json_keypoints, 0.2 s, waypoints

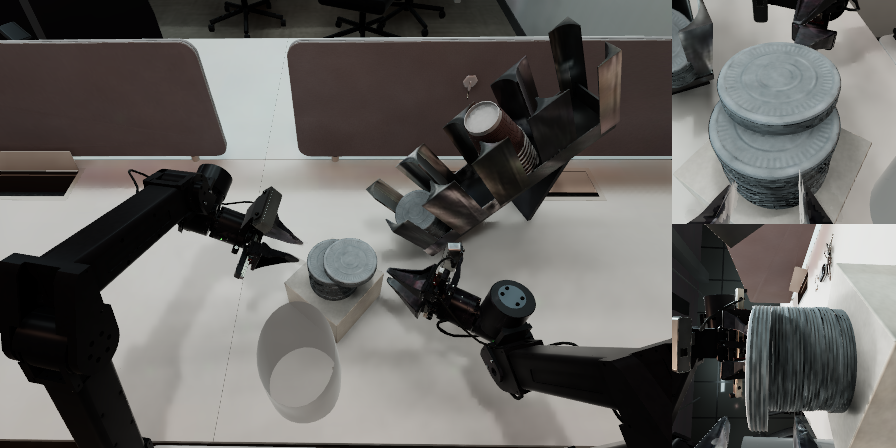R 304 -93 158, 49 87 -3, 2 -4 -100, 32. L 351 84 174, -12 -90 -41, -99 13 0, 35. Camera -16 -3 733, 61 2 -80, 1 -100 -1
{"right": {"points": [245.4, -197.7, 161.0, 303.8, -92.2, 184.0, 304.7, -94.2, 131.9]}, "left": {"points": [366.0, 192.4, 223.3, 324.3, 87.8, 173.7, 378.4, 80.5, 173.5]}}

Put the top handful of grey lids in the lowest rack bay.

{"right": {"points": [243.3, -195.4, 161.5, 299.1, -89.3, 188.3, 299.2, -89.1, 135.6]}, "left": {"points": [366.0, 192.2, 223.4, 324.7, 87.5, 173.9, 378.0, 80.4, 173.6]}}
